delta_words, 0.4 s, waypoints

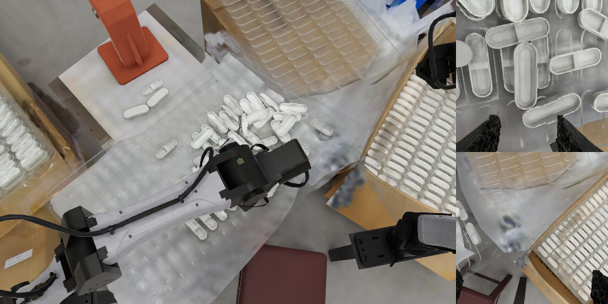R 385 521 347, -10 89 44, 98 1 21, 94. L 59 718 188, 13 96 25, 71 -26 65, 43. Camera 830, 0 94 34, 100 0 0

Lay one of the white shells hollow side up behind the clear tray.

L right 1 down 49 away 13 tipnear 2 tipleft 4 close 3
